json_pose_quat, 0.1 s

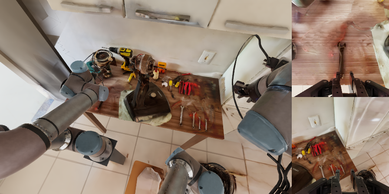R 310 -296 497, 43 -19 -88, -35 -94 3, 27. L 305 461 116, 1 0 -100, 9 -100 0, 24. Camera -42 -6 911, 49 15 -86, 31 -95 1
{"right": {"position": [0.310, -0.296, 0.497], "rotation": [0.057, 0.956, -0.168, 0.235], "gripper": 0.027}, "left": {"position": [0.305, 0.461, 0.116], "rotation": [0.002, -0.999, -0.046, -0.003], "gripper": 0.024}}

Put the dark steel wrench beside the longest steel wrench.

{"right": {"rotation": [0.058, 0.956, -0.168, 0.235], "gripper": 0.028}, "left": {"position": [0.309, 0.470, 0.090], "rotation": [0.002, -0.999, -0.046, -0.004]}}
